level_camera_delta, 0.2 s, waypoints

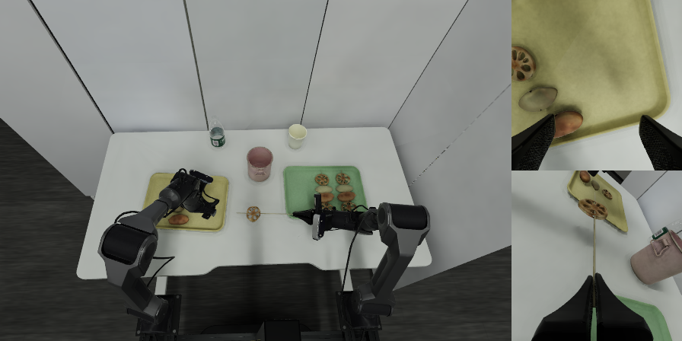R 158 967 392, -87 39 30, 0 -60 80, 1. L -189 959 404, -3 100 7, 91 6 -41, 86. Camera 1034, 1 86 50, 100 -2 0

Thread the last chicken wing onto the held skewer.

R500500500500500500499 L475507496495473497502
